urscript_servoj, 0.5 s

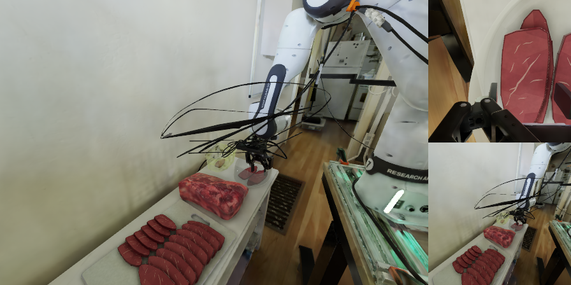R joints -26 36 -2 -139 0 167 86, 369 -194 40, -13 5 -99, 92 -37 -14, 67. Camera 322 562 523, 33 -85 -41, -93 -36 1
servoj([-0.4460, 0.6320, -0.0272, -2.4217, 0.0032, 2.9203, 1.5006])
rq_move(60)

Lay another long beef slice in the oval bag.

servoj([-0.4143, 0.3803, -0.0262, -2.4889, -0.0076, 2.7351, 1.5236])
rq_move(0)
